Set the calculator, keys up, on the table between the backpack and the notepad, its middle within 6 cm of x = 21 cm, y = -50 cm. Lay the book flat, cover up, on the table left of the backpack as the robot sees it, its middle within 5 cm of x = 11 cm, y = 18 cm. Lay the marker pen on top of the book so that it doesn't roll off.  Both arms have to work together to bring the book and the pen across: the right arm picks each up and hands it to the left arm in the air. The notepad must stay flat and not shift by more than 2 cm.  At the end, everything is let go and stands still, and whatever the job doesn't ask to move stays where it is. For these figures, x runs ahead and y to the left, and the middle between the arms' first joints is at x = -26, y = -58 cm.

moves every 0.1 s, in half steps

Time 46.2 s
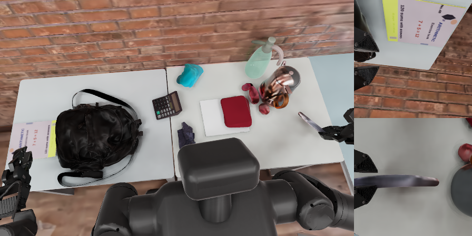C569 R672755331469590532571500570022e648661245 L347721302473550582484413547026e428689197

R467420432
R465420438
R478450463
R495482487
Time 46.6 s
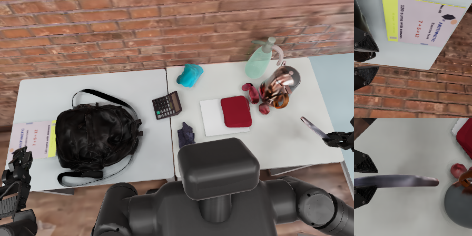C569 R667743322469590531571500570022e645657229 L347721302473550582484413547026e428689197

hold
hold
hold
R470496499 L521498508498504500525
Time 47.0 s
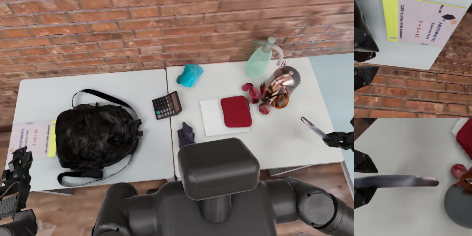C569 R666743322469590531571500570022e645656229 L348721302473550582484413547029e428689197

R442492498498498502490 L542496517496510502525
R428488496498494502490 L554494520498512502518
R430488496 L556496518498510500507
R430488496500496502490 L556496520498510500500
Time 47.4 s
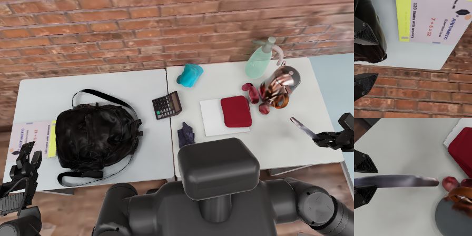C569 R653741321468590529569501572022e643655224 L358720306479552583488414550050e430689195

R428488496 L556494522498512500500
R430488498500496502490 L556496520498510500500
R428488498 L556496520498510500500
R428488498498496502490 L556496520496510500500
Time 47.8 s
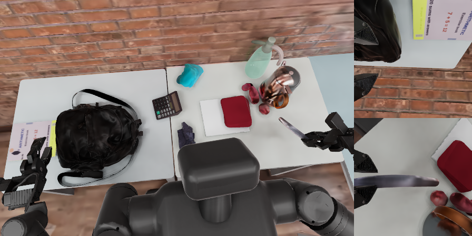C569 R639738320466590528568503573022e642655221 L368718310485553583492415553050e432689194

R426488496 L554496520496510500500
R428488498498496502490e495510493 L556496520498512500500
R428488498 L556496518498512500500
R425488502500496502490 L556496518498510500500
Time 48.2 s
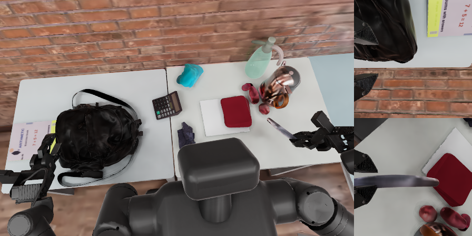C569 R625736319465590525566505575022e642656221 L379717314491555583497417555050e432689194

R425488502500494502490 L556496518498510500500
R427488502 L556496518498510500500
R425488504500496502490 L554496520498510500500
R423490506500494502490 L556498520498510500500
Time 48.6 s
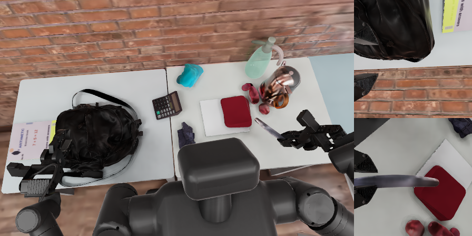C569 R611734319464590523565506576022e642658223 L390717318497557582501418557050e433689194

R425488508500494502490 L556498518498510500500
R427488508 L556496518498510500500
R426488510500494502490 L556496518498510500500e496496498
R424488512500494502490 L556496520498510500500e494496499
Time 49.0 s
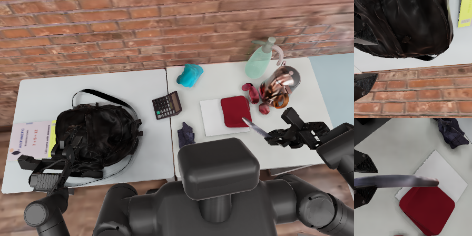C569 R598733320462590521563508577022e644661230 L399716321502558582504418558050e433689194

R426490514500494502490 L558496519498510500500
R426488516502494502490 L558496519498510500500
R428488518 L556496520498510500500
R426486518502494502490 L556496520500510500500
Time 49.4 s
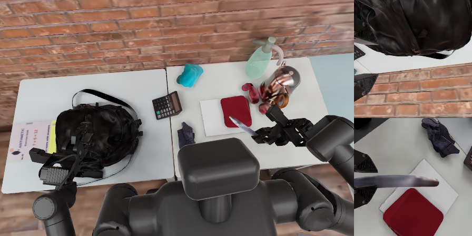C569 R584732322461590520562510578022e645667242 L410716324508560580508420559050e432690195

R425486522502494502490 L558494521500510500500
R429486524502496500490e497516598 L558496519498510500500
R428486528502494502490e497498600 L558494521498512500500
R436488529 L558494521500510500500
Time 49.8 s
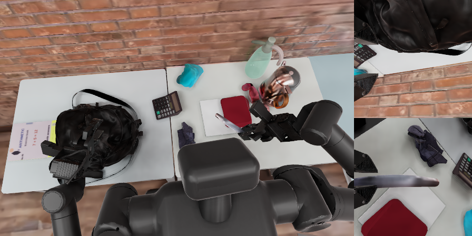C569 R567730325460590518559511580022e644671262 L423716328514561578513421560050e431691197

R433490527500496502490 L558494521500510500500
R430490529e494466592 L558496519498510500500
R430490529500496500490e486470587 L558496519498510500500
R441496524 L560494519500510500500
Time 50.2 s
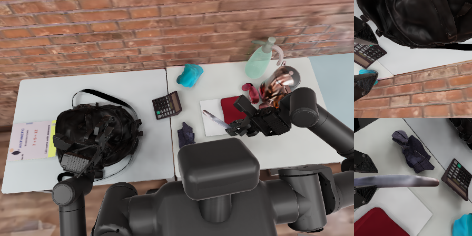C569 R554729329459590516557512581022e641670279 L434715331518563576517422560050e429693200

R431492527500496502490 L558494519500510500500
R427490524500494504490 L558494519500510500500
R429492524e460498570 L558496519500510500500
R431492523500496502490e460488568 L560496519500510500500
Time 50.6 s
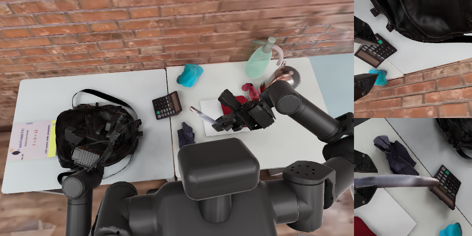C569 R540728333457589514555514582022e631674293 L445715334523564574521423560050e428696205

R435492523 L558494519498510500500
R429492524498496500490 L560494519498510498500
R427494522 L558492519500510498500
R429494522500496502490e452488553 L561494517500510500500
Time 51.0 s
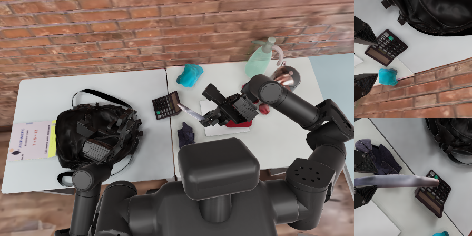C569 R526727338456589512553515583022e621675305 L455715337528565571525424560050e426699212

R431494521e454482549 L558494519500510500500
R435492523500496500490 L560494519500512500500
R431492523 L558494519500510500500
R458496513 L535494512
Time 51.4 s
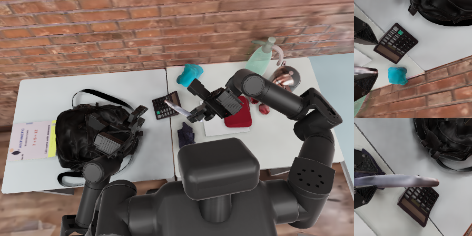C569 R513726342455589511551516584022e611673313 L466715340532566568529425559050e425702219

R463496510500498502490 L533494510500506498500
R460498514e471480525 L535496512498506500500
R456496513498496502490e469474529 L537496512
R479496512 L521496508
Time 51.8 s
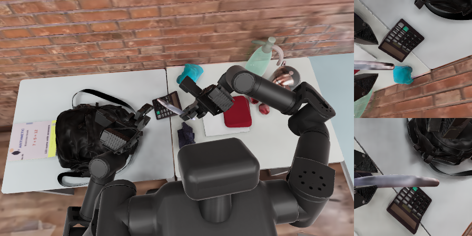C569 R506726343454588509550517585022e606671317 L471715342534567566531426559050e426704224

R483496510 L519496506500504498500
R481498508 L519496506e492500515
R479498506 L519496506500504500500
R483498506 L515498506
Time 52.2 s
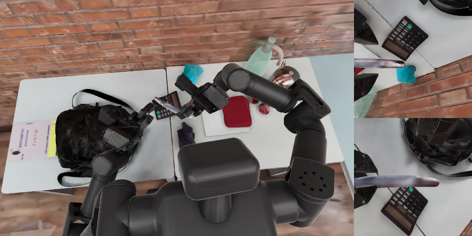C569 R502726345454589509549517585022e602670319 L475715343536567565532426559050e425705227

R485498506e491482511 L513496506
R485498506e493480511 L511498505
R487498507 L513496506500502498500
R487500507 L513496506e491498511
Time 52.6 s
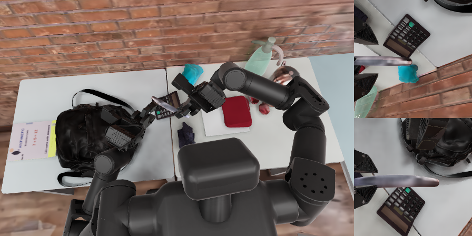C569 R499725346454589509549517585022e600667321 L477715343536567564533426559050e425705229

R492500503 L510498503e489494509
R496498504 L506498501
L504496502
L502496502
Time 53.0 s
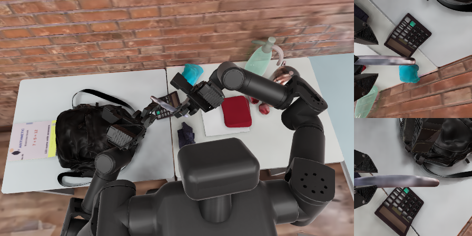C569 R498725346454588509549517585022e599667321 L478715344537567564533426559050e424705230

L502496502
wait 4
L508516517500502500500
L518532534
L520538538
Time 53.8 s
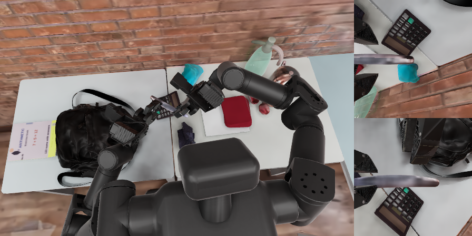C569 R498725346454589509550517585022e599667321 L480718348537567564533426558050e425706233

L521532530
L517526526
L511516513
L507512511
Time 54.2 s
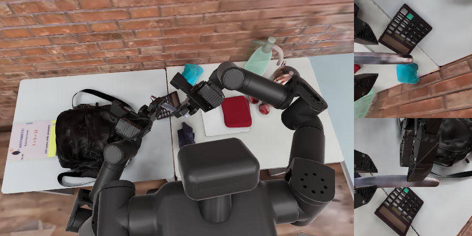C569 R498725346454589509550517585022e599667321 L483723352537567564533426558050e427708237

L507514513
L509514513
L509512511
L507512509
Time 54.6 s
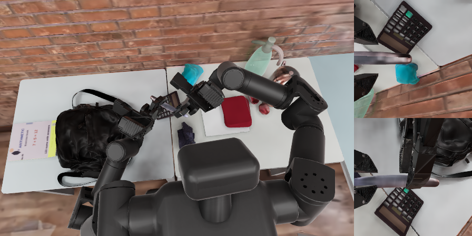C569 R498725346454589509550517585022e599667321 L484725355537567564533426558050e428709239

L507512509
L507512509
L505508507
L502504502
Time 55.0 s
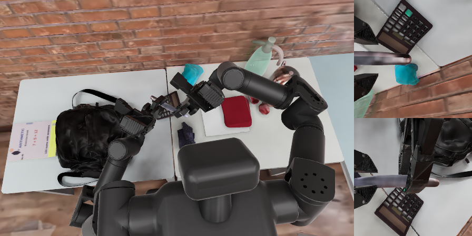C569 R498725346454589509550517585022e599667321 L485727356537567564533426558050e429709240

hold
hold
hold
L502502500500502500460
L502502500500502500460
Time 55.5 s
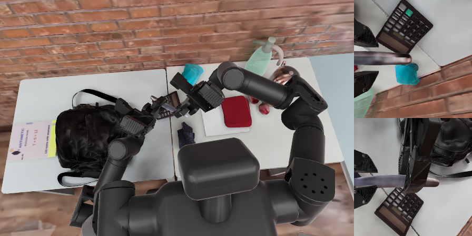C569 R498725346454589509550517585022e599667321 L485727356537567564534426558033e429709240

L500500502500500500460
L500498500500500500477
L500498500500500500479
L500500500500500500479
L500500500500500500479
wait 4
R500502498500498500529
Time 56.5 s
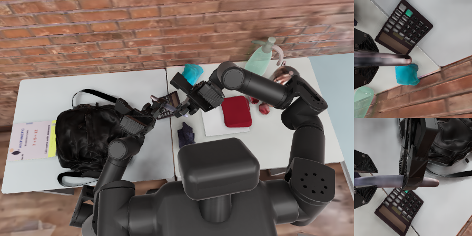C569 R498725346454589509550517585022e599667321 L485727356537567564534426558023e429709240

R500500498500498500529
R500500500500500500525
R502500502500500500509
hold
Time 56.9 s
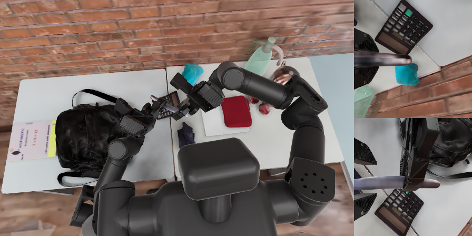C569 R498725346454589508549517585049e600667321 L485727356537567564534426558023e429709240

hold
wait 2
R514474498
R529448495
R532436502
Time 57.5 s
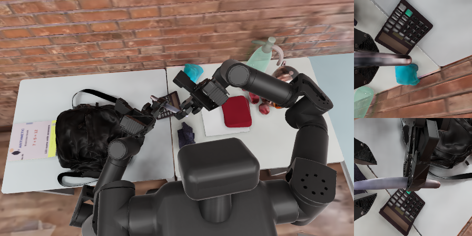C569 R502719345454589507549518585049e602664321 L485727356537567564534426558023e429709240

R538438502 L470494497498494500490
R546440501 L441490491496490500490
R546444503 L428490492496488500490
R548448503 L427492490496486500490
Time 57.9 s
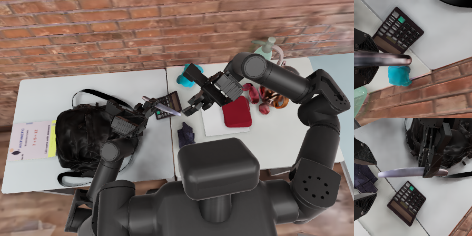C569 R510708344454589507549518585049e610656320 L475725355534568565529427562023e426707237

R554450502e546450485 L425492488494484499490
R554452504e546450481 L429494488494486501490
R532472506 L429494488494486501490
R510492503 L425496488494484499490
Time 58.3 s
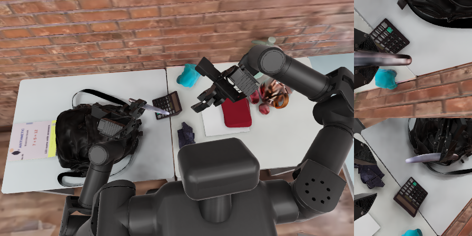C569 R518701345454588508549517585049e616650317 L461723353528570565522429567023e423704232

L427496488494484499490
L427500484494482499490
Re506484499 L427500484494482499490
Re506482499 L430502482492482499490
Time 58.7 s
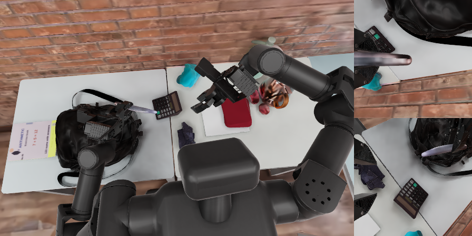C569 R518701344454588508549518585049e616649317 L447722350521573565513432572023e421702228

L427502484492482499490
L428504482492480499490e484482480
L428506482492480499490e480480482
L430506482492482499490
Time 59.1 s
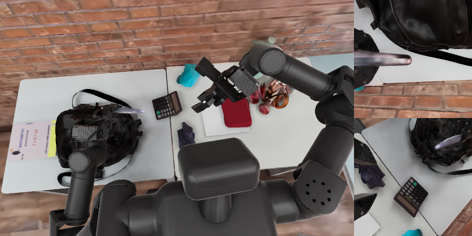C569 R518701345454589508549517585049e617648317 L433723347513576564502436576023e419699224

L426504482492482499490
Re504484498 L428506482492482499490
Re506482499 L430506482492480499490
L428506482492480499490e477476487
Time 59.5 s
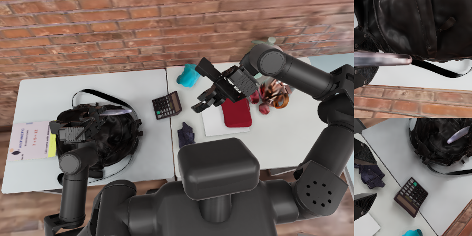C569 R518701345454589508549517585049e617646317 L421723344507579561493439579023e418698223

L430504482494480499490e473472487
L426504480492480499490
L428506480492480497490
L427504484492482499490
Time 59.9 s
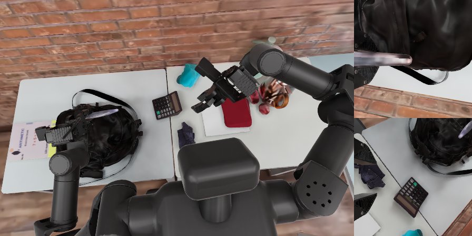C569 R518701345454589508549517585049e617646317 L405724340499582557480444580023e414694221

L430504482492482499490e474472497
L425502484492480499490e468466496
Re504486498 L428504480492482499490
Re504484498 L430504480492482499490
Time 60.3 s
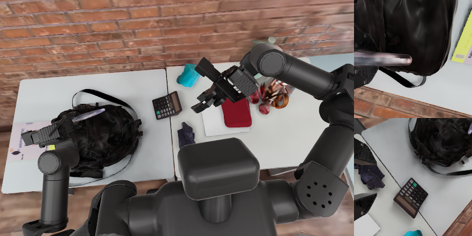C569 R518701345454588508549518585049e618645317 L391724337493585553469448580023e409689221

L426504480492480499490
L429502484492480499490e473468503
L429500484494480499490e470462503
L426502480492482499490
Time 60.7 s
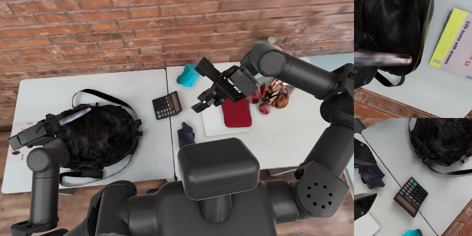C569 R518701345454589508549517585049e618644317 L377725333487587547458452577023e405685223

L428506478492482499490
L428504482492480499490
L428502482492480499490e474468513
L431502484494482499490e472462513
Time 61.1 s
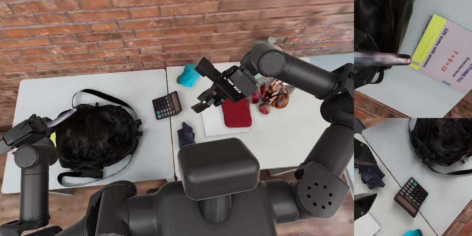C569 R518701345454589508549517585049e618643317 L364726330483590541447457573023e402680225

L430510480492482499490
L428516478490480499490
Re502488498 L432516482492482499490
Re502486498 L437522485494484497490
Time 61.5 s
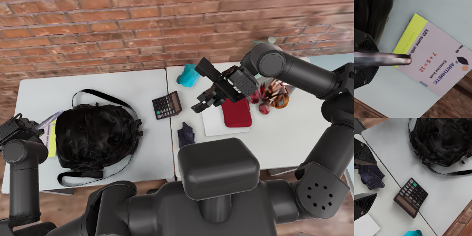C569 R518701344454588508549518585049e618643317 L351728327479592534439460569023e398676228

L437530483494482497490
L439530483494484499490e485478523
L443538484494486499490e487482525
L444546482492486499490
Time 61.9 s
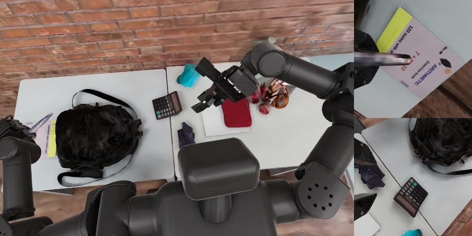C569 R518701345454589508549517585049e618642317 L338736323476593528430464562023e396673233

L452548483494486497490
L455548487494488499490
L459556487494488499490
L463554490496490500490e510526537
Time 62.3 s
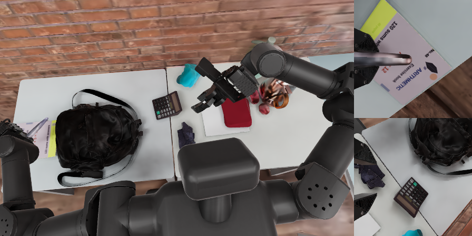C569 R518701345454589508549517585049e618642317 L330745321475594522425467558023e395673239

L467558490498492500490e514532538
L475564493498492496490
L477558491496492498490
L484534496
